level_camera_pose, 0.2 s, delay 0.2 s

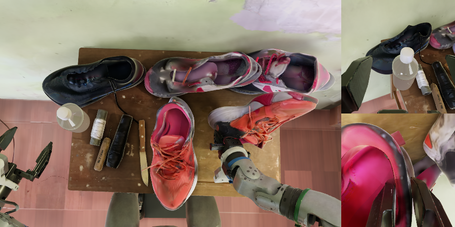R 141 798 96, -20 71 68, -97 -23 -5, 16. L -282 666 66, 38 29 88, 92 -7 -38, 82. Camera 880, 2 98 18, 100 -2 0
R535700274480571568403477495016 L430667267538529588592493462082

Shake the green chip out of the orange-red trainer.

R534698276465550579414450494000
